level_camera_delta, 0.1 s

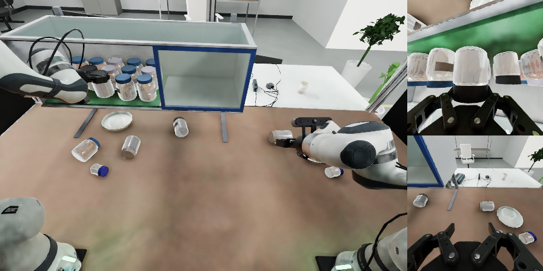R 372 562 543, 2 66 75, 100 -4 1, 88. L -470 454 841, 28 36 89, -96 0 30, 80. Camera 822, 2 71 71, 100 -3 0

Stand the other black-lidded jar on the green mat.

R500500500 L500506511499500500482
